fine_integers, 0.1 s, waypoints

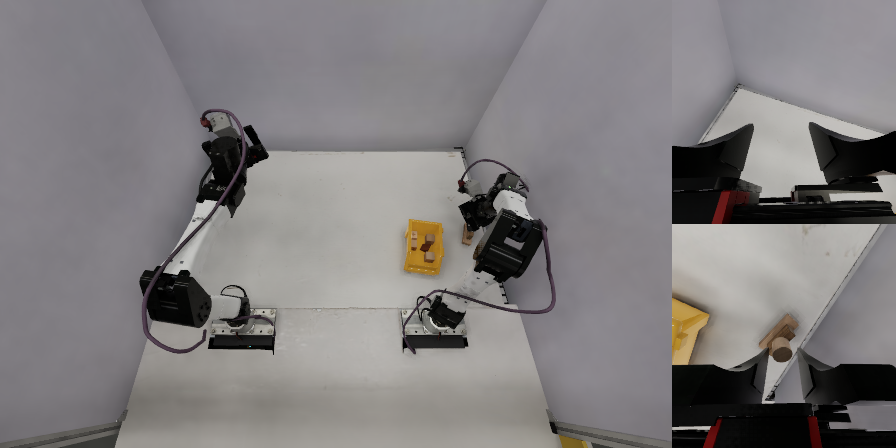R 326 -496 74, 34 1 -94, 44 -88 15, 47. L 439 287 341, 96 19 -19, 23 -94 24, 92. Camera -170 12 967, 49 0 -87, 0 -100 0
32597,-49600,7356,29315,7303,5230,4668,43897,28709,34084,23441,5171,19728,9240

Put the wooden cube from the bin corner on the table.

32574,-49827,9497,29339,7346,5158,4764,43898,28715,34134,23426,5173,19742,9240
